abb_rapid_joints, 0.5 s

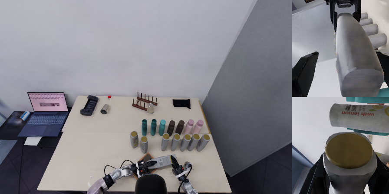R joints 5 -2 -25 -14 98 51 16, 273 -144 126, 87 42 27, 26 7 -96, 36. L joints -38 55 -52 -14 58 -21 18, 244 -32 132, 24 -97 -1, 28 8 -96, 75. Camera -43 44 1009, 69 -4 -72, -4 -100 2
T_ROB_R: MoveAbsJ [5.0,-1.5,-24.8,-14.2,97.8,51.4,16.3], vmax, fine, tool0;
T_ROB_R: g_MoveTo 36.3;
T_ROB_L: MoveAbsJ [-38.4,55.0,-51.8,-13.5,58.2,-21.2,17.9], vmax, fine, tool0;
T_ROB_L: g_MoveTo 75.4;

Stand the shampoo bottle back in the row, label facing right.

T_ROB_R: MoveAbsJ [4.8,-1.6,-24.5,-14.2,97.6,52.1,16.9], vmax, fine, tool0;
T_ROB_R: g_MoveTo 14.7;
T_ROB_L: MoveAbsJ [-35.1,62.7,-50.2,-14.7,57.6,-24.2,23.4], vmax, fine, tool0;
T_ROB_L: g_MoveTo 76.2;
